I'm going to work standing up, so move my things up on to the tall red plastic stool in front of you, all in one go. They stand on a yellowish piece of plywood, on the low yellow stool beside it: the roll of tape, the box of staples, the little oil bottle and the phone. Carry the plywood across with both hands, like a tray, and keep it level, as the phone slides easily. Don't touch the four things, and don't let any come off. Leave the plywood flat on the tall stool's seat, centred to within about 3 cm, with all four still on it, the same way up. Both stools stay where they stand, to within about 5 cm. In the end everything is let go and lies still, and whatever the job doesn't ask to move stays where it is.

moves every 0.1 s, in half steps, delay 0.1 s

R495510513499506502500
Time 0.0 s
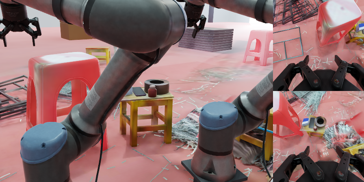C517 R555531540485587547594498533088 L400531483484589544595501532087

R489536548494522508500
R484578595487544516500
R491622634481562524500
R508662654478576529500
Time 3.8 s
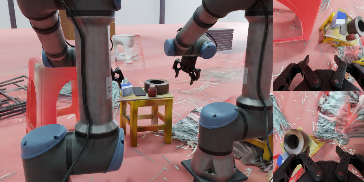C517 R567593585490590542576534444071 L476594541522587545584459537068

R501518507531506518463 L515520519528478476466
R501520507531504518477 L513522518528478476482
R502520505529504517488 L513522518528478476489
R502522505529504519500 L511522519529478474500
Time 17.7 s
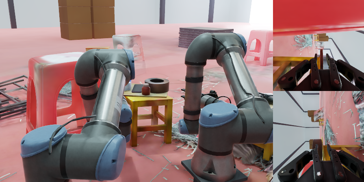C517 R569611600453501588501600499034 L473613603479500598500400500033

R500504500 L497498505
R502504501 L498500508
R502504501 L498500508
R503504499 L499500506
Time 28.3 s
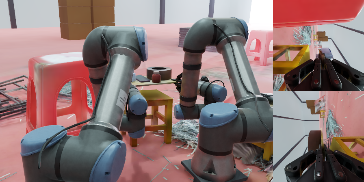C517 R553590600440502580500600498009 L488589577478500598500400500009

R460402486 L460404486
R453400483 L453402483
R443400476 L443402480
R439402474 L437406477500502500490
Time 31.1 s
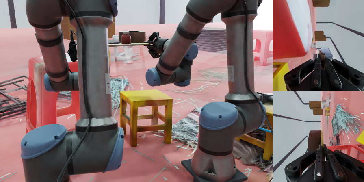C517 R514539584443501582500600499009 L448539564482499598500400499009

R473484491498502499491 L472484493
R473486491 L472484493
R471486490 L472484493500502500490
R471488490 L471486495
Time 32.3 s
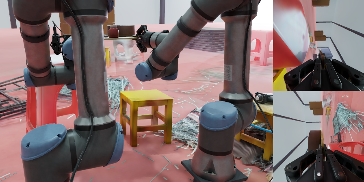C517 R499531579445501583500600499009 L433531559484499599500400499009

R470492489 L469492491
R469494491 L469492491
R469496491 L469494491
R469496491 L469494491
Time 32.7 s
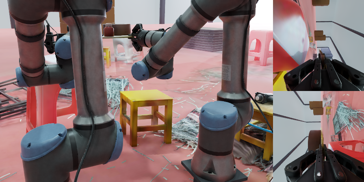C517 R494530577445501583500600499009 L427530558484499599500400499009

R470498489 L470496489
R468500488 L468498488
R468502488 L468500488
R467502490 L468500488
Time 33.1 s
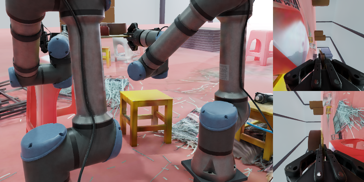C517 R488529575445501583500600499009 L422529556485499599500400499009

R469502491 L470500489
R470504489 L470500489
R470506489 L470502489
R468506488 L469502486
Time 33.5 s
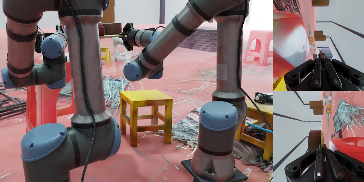C517 R483529573445501583500600499009 L416529554485499599500400499009

R467506490 L469502486
R470508489 L471504487
R470510489 L470506489
R470510489 L471506487
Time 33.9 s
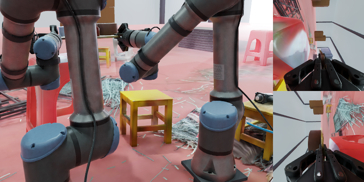C517 R477530571445501583500600499009 L411530551484499599500400499009

R469510491 L470506489500498500490
R469510491 L471506487
R470512489 L470508489
R468512488 L468510488
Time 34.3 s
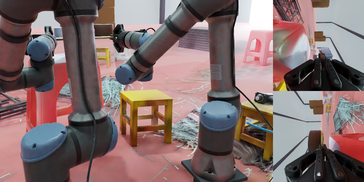C517 R472531569445501583500600499009 L406531549484499599500400499009

R470512489 L470510489
R469512491 L470510489
R471514490 L471512490
R471516490 L471512490
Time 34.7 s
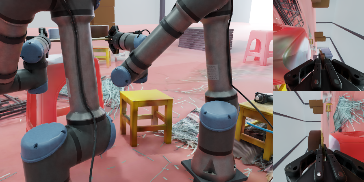C517 R466532567445501583500600499009 L400532547484499599500400499009

R471516490 L471512490
R469516491 L469514491
R471518492 L471516492
R471518492 L471516492
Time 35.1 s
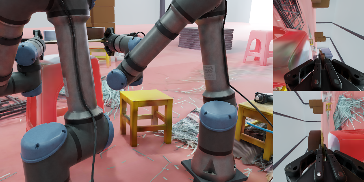C517 R461534565445501583500600499009 L395535545484499599500400499009

R471518492 L472514493
R470520494 L471516495
R471522495 L470518496
R471522495 L472520497
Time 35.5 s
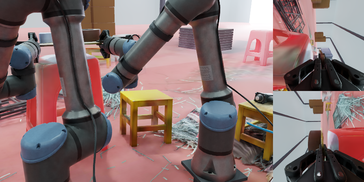C517 R456537564445501583500600499009 L390537544483499599500400499009

R471522495 L472518497
R475524496 L473520500
R474526498 L474520503
R476528499 L476524504
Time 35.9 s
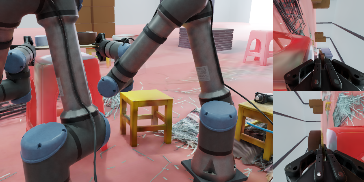C517 R452541563445501583500600499009 L386541544484499599500400499009

R476526499 L474522503500502500490
R479528501500502500491 L479524507
R482530504 L481526511
R485532508 L485528512
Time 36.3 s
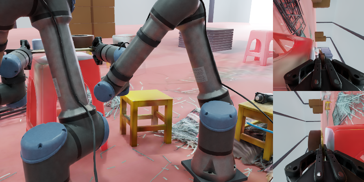C517 R448545564446500584499600499009 L382545544485499599500400499009

R486532506 L485528512
R489530508499502497491 L488526514500502500490
R493532510 L492528516
R495526511 L495524513
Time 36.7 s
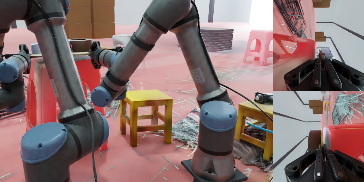C517 R446550565446501584500600499009 L380550547485499599500400499009

R497528510 L498522513
R498526508 L498520513499502502490
R501526507500502500491 L501520512
R499522506 L500518509
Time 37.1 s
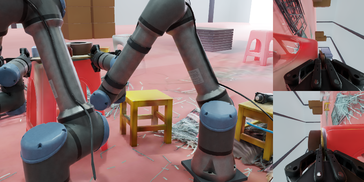C517 R446554567446501584500600499009 L379554549486499599501400499009

R500518504 L500514504
R499514502 L500512504
R500512500499500497521 L500508504
R502508501499500497521 L498504504
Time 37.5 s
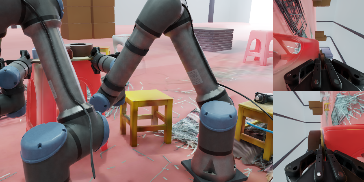C517 R446555567447500585499600499009 L379556549486499599501400499009

R504508500499500497521 L497502505
R506506501499500497511 L496502507
R511506501 L495500511
R513504502 L494498513
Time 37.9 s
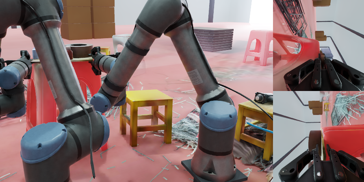C517 R447556567447501585500600499030 L379556550486499599501400499009

R520506501 L489500517
R524504501 L487500521
R530506502 L485502526
R530504502 L483502529
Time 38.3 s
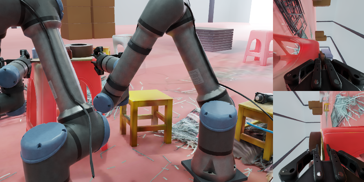C517 R451556567447501585500600499030 L377555553486499599501400499009

R532504503 L480504530
R530502502 L481502529
R521504502 L488502519
R516498499 L489502517
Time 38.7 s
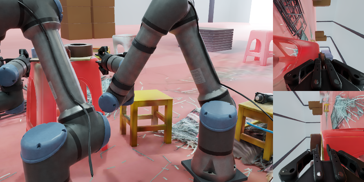C517 R456555568447501585500600499030 L374555558486499599501400499009

R515494501 L489502517
R517490502 L487502521
R514492503 L490502520
R512492499 L491504518
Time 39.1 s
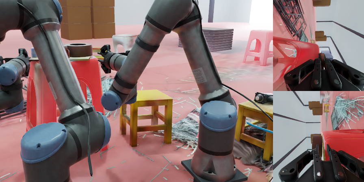C517 R458553568447501585500600499030 L372555561486499599501400499009

R512494499 L492502516
R511496501 L491502513
R508500502 L493502510
R506500501 L493504510
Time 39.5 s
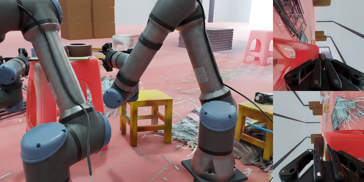C517 R460551568447501585500600499030 L371555563486499599501400499009

R506498501 L495502511
R506496501 L494502513
R506498501 L495502511
R506500501 L494504508
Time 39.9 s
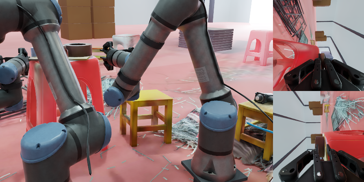C517 R461550568447501585500600499030 L370555564486499599501400499009

R506500501 L494502508
R506500501 L494502508
R504502500 L496502507
R504504500 L497502505
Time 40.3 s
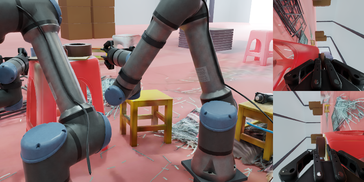C517 R462549568447501585500600499030 L369555565486499599501400499009

R504502502 L497502505
R504502502 L496502507
R504500502 L496502507
R504502500 L496502507
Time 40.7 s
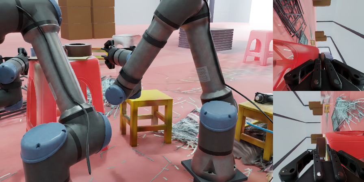C517 R463548568447501585500600499030 L369555566486499599501400499009

R504502500 L496502507
R504502500 L496504507
R504500502 L496504507
R504502502 L496502507
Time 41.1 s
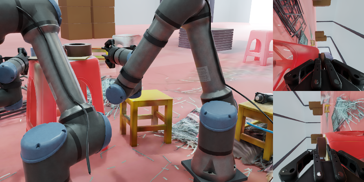C517 R463547568447501585500600499030 L369556567486499599501400499009

R504502500 L495502506
R503502499 L496502504
R502504501 L498502504
R500506500 L498502504
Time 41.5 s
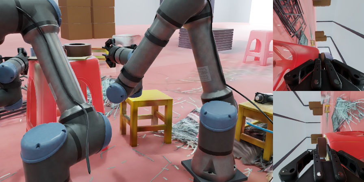C517 R464547568447501585500600499030 L368556568486499599501400499009

R500506500 L498502504
R500506500
R500506500
R500504500
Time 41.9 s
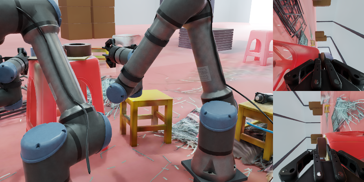C517 R464547568447501585501600499030 L368556568486499599501400499009

hold
hold
hold
L501500498500500500522
L501500498500500500522
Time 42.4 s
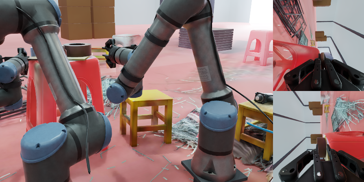C517 R464547568447501585501600499030 L368556568486499599501400499009

L501500494500500500522
R501500498 L501500489500500500511
R502500496 L502500479
R503500495 L503500472
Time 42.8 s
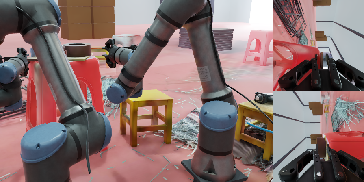C517 R464548568447502585501600499030 L368556567486499599501400499031

R504498496 L503500468
R504496496 L503498468
R504496496 L503498468
R504496493 L503498468
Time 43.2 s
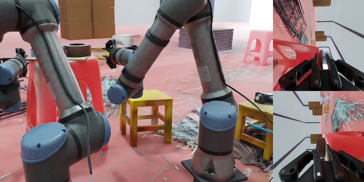C517 R464548567447502585501600499030 L369556561486499599501400499031

R505496494 L505500469
R505494494 L503500468
R509484487 L503488468
R513474478 L504478466
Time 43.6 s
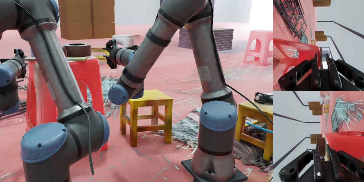C517 R465548565447502585501600499030 L369555555486499599501400499031

R521458468 L505460462
R522448464 L505452458
R521444468 L505450460
R518450473 L504454466
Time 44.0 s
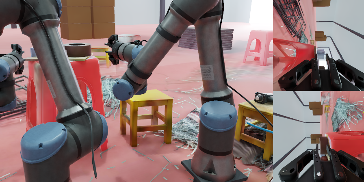C517 R469540559447502585501600499030 L371547548486499599501400499031

R513464482 L501468476
R509474487 L501476485
R504486493 L500492491
R502492496 L500496496
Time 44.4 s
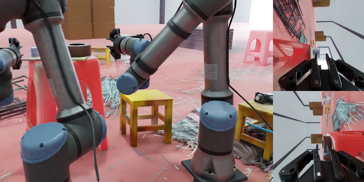C517 R470535557447502585501600499030 L371542545486499599501400499031

hold
hold
hold
hold
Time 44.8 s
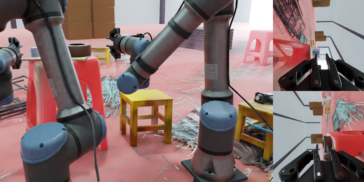C517 R470534557447502585501600499030 L371542545486499599501400499031

hold
hold
hold
hold
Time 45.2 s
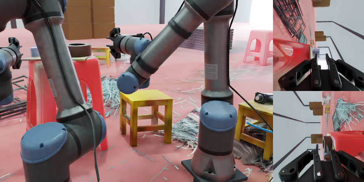C517 R471534557447501585501600499030 L371542545486499599501400499031

hold
hold
hold
hold
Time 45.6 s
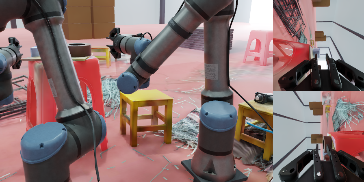C517 R471534557447501585501600499030 L371542545486499599501400499031

done
